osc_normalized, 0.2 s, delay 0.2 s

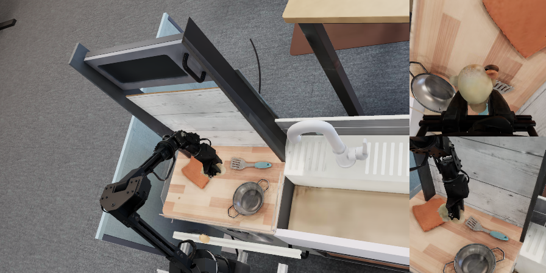R 277 46 83, -11 -22 -97, 91 36 -19, 27. Camera -9 -502 913, 35 56 -75, 21 -83 -52

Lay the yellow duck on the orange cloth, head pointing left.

[0.026, 0.195, -0.106, -0.123, -0.223, -0.151, 0.42]
